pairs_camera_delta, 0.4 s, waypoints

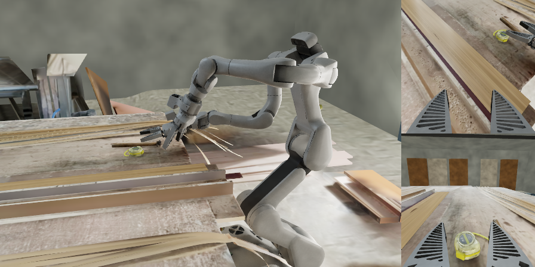R -312 15 2049, -96 27 -8, -18 -34 92, 100. L -126 39 1667, -41 76 51, 47 -30 83, 95. Base. Camera 821, 0 -94 -34

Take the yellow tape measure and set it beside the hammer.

done
